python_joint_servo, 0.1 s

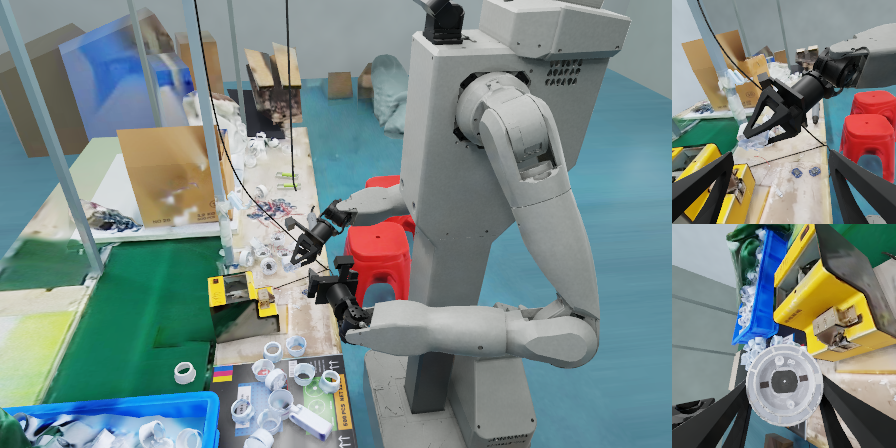R joints 22 -7 12 113 -63 -33 -4, 444 -20 177, 70 64 -32, 7 -51 -86, 53. L joints -20 31 -10 -110 16 -17 58, 365 85 228, 21 -98 -3, -96 -20 -20, 80. Torso joints -205. Base. Camera 458 1026 1024, -11 -82 -56, -99 13 0
right.servo_j([0.388, -0.129, 0.217, 1.979, -1.103, -0.584, -0.067])
right.gripper.move(0.053)
left.servo_j([-0.350, 0.538, -0.181, -1.912, 0.287, -0.293, 1.005])
left.gripper.move(0.080)
torso.move(-0.205)
base.move(0.000, 0.000, 0.000)

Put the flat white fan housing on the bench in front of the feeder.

right.servo_j([0.416, -0.131, 0.205, 1.979, -1.176, -0.587, 0.043])
right.gripper.move(0.046)
left.servo_j([-0.357, 0.538, -0.186, -1.919, 0.290, -0.321, 1.015])
